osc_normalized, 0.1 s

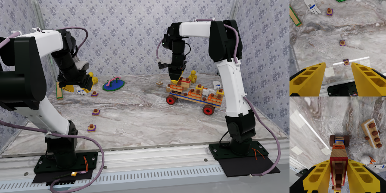R 361 -152 135, -2 -1 -100, 84 -54 -1, 31. L 234 290 166, 36 -9 -93, -21 -98 1, 59. Camera -441 78 510, 86 -8 -50, -9 -100 0

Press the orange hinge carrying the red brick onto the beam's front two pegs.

[0.000, 0.000, 0.000, 0.004, 0.004, 0.001, 1.00, 0.000, 0.000, 0.000, 0.000, 0.000, 0.000, -0.26]
